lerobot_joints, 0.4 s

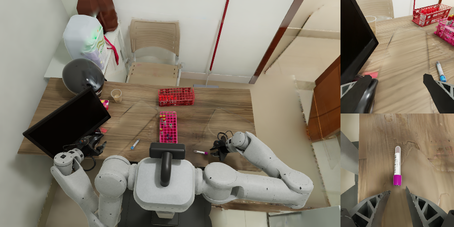R joints -31 4 -2 -117 26 11 46, 260 -253 54, 6 47 -88, 99 -13 0, 28. L joints 124 -81 -152 -121 1 28 -82, 254 400 147, 75 -32 -58, -38 -92 0, 82. Camera -170 -21 1263, 49 2 -87, 7 -100 1
{"right_j1.pos": -30.8, "right_j2.pos": 4.0, "right_j3.pos": -2.5, "right_j4.pos": -117.5, "right_j5.pos": 26.3, "right_j6.pos": 11.1, "right_j7.pos": 46.5, "right_grip.pos": 35, "left_j1.pos": 124.0, "left_j2.pos": -80.7, "left_j3.pos": -152.4, "left_j4.pos": -121.0, "left_j5.pos": 0.7, "left_j6.pos": 28.1, "left_j7.pos": -81.8, "left_grip.pos": 100}

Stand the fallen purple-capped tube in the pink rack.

{"right_j1.pos": -33.0, "right_j2.pos": -0.9, "right_j3.pos": -4.8, "right_j4.pos": -115.3, "right_j5.pos": 25.7, "right_j6.pos": 11.6, "right_j7.pos": 41.4, "right_grip.pos": 36, "left_j1.pos": 124.0, "left_j2.pos": -80.7, "left_j3.pos": -152.4, "left_j4.pos": -121.0, "left_j5.pos": 0.7, "left_j6.pos": 28.1, "left_j7.pos": -81.8, "left_grip.pos": 100}
